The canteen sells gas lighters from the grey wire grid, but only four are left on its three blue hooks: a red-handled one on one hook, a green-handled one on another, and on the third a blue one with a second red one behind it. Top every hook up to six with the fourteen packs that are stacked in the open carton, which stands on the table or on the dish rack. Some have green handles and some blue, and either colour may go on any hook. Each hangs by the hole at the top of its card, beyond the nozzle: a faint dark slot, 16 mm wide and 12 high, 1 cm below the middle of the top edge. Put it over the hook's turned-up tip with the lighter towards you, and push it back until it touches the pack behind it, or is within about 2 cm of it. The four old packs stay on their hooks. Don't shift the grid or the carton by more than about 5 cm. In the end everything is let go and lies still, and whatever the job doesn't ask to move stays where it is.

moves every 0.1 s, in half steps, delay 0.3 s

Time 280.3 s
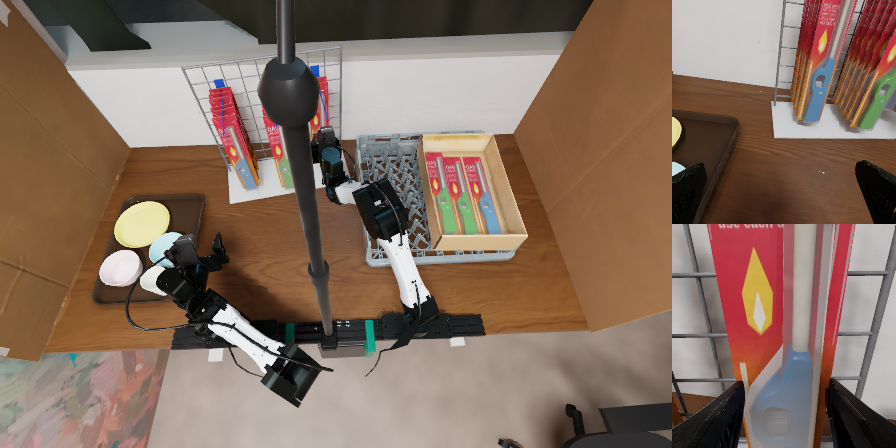C560 R491698454480495598598501520049 L411695352490514599599488512091

R540526436482500502500
R556530446477502499500
R567528448472502499500
R575518452472502499500
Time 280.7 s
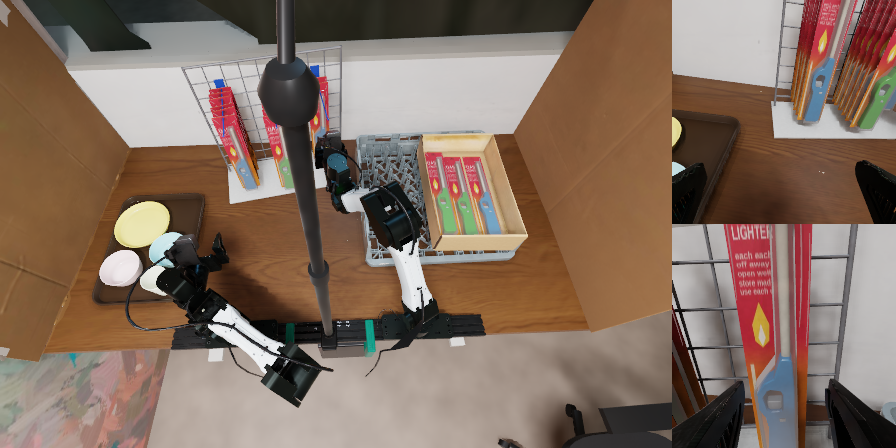C560 R495691441480495598598503520049 L411695352490514599599488512091

R577516453472500499500
R568516452472498499500
R564520451470498499500
R564522451470498499500
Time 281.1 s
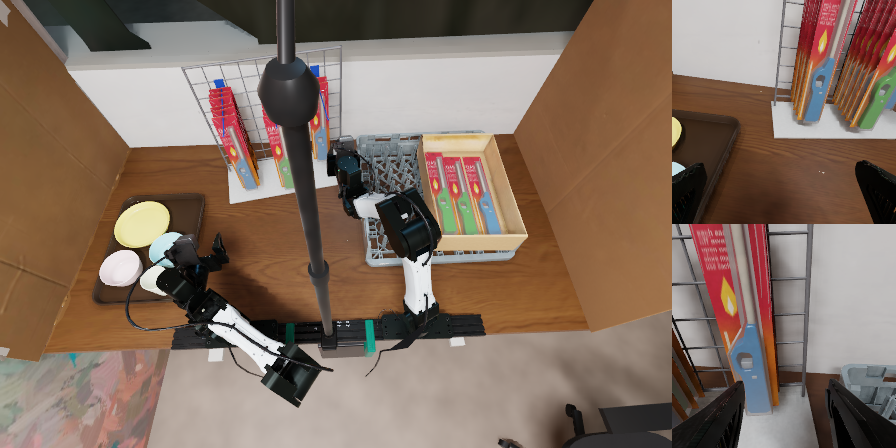C560 R507692433484509598599503516049 L411695352490514599599488512091

R561522455470498499500
R562512458472498499500
R563502460473498496500
R558496464476498497500
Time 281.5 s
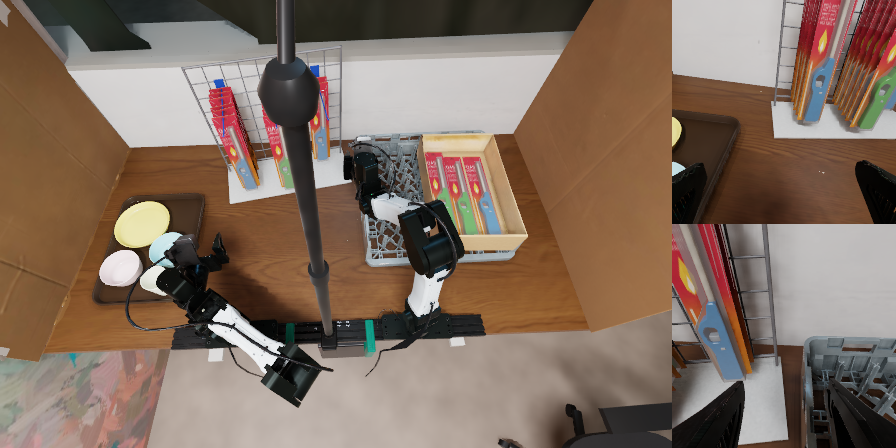C560 R520691426487525596599503513049 L411695352490514599599488512091

R556494467478496497500
R558490470478496497500
R553480476480496496500
R554474478482496496500
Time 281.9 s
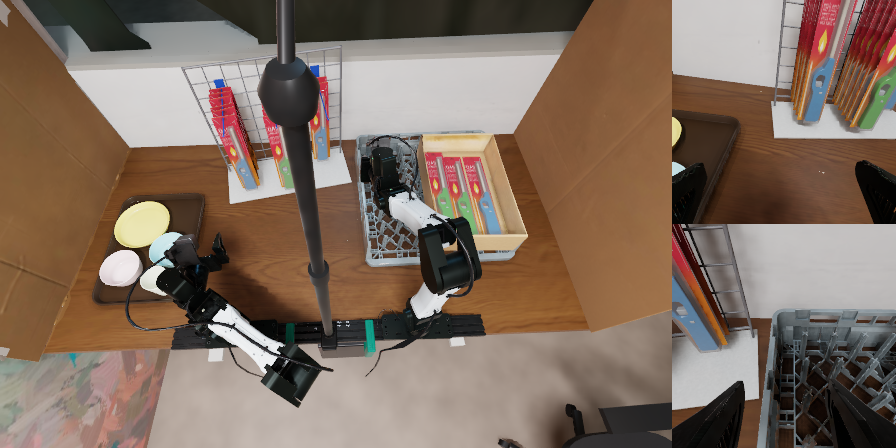C560 R533691420491541591600502509049 L411695352490514599599488512091

R555478475479496494500
R556486477477496495500
R556492479475496496500
R558498479473496494500
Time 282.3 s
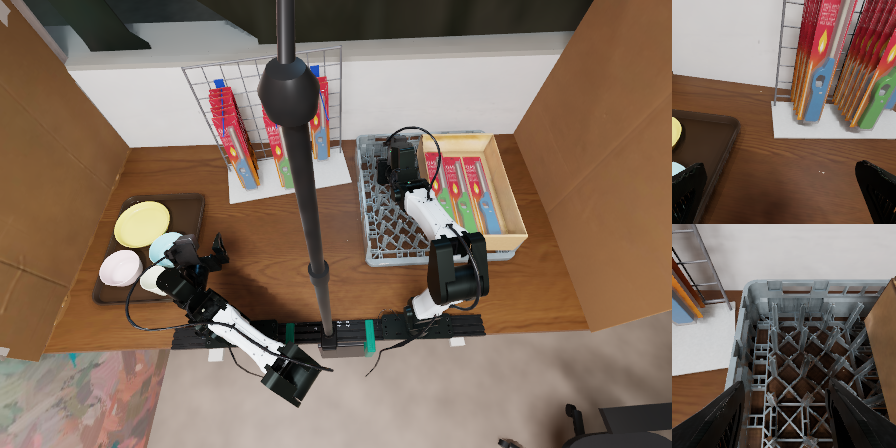C560 R545690414495556583600500505049 L411695352490514599599488512091

R544498486478494497500
R547506491475494496500
R553520489467494496500
R540526495472494497500
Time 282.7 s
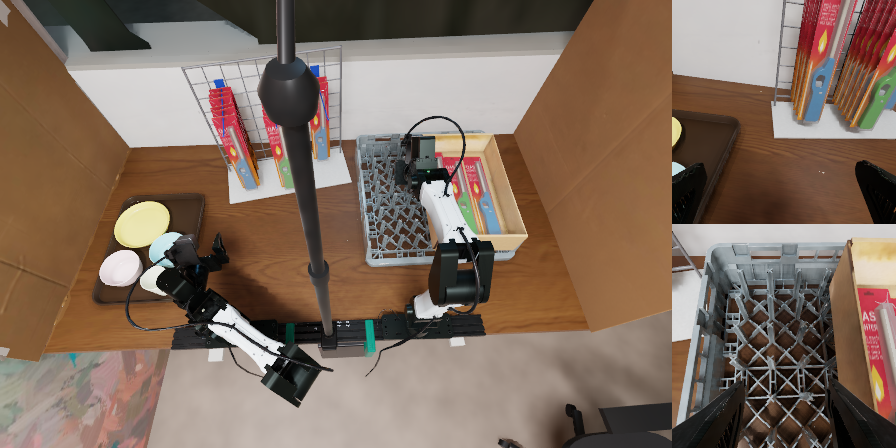C560 R558689408500569572600498502049 L411695352490514599599488512091

R545524496470496499500
R553518489464496499500
R546514498473498501500
R547518503472496499500
